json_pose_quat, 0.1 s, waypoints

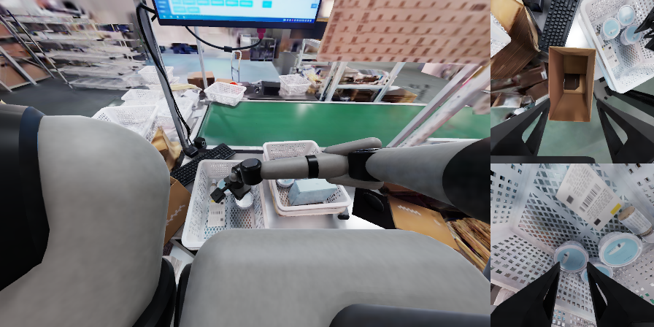R 379 86 142, 0 1 -100, 77 64 1, 43. L 310 438 348, 30 -15 -94, -44 -90 1, 77. Base. Camera 64 62 677, 69 -1 -73, 0 -100 2
{"right": {"position": [0.379, 0.086, 0.142], "rotation": [0.002, -0.425, -0.905, -0.005], "gripper": 0.043}, "left": {"position": [0.310, 0.438, 0.348], "rotation": [0.042, 0.960, -0.220, 0.166], "gripper": 0.077}, "base": [0.000, 0.000, 0.000]}

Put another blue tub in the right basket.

{"right": {"rotation": [0.000, -0.427, -0.904, -0.004], "gripper": 0.037}, "left": {"position": [0.310, 0.438, 0.347], "rotation": [0.042, 0.961, -0.218, 0.165], "gripper": 0.078}, "base": [0.000, 0.000, 0.001]}
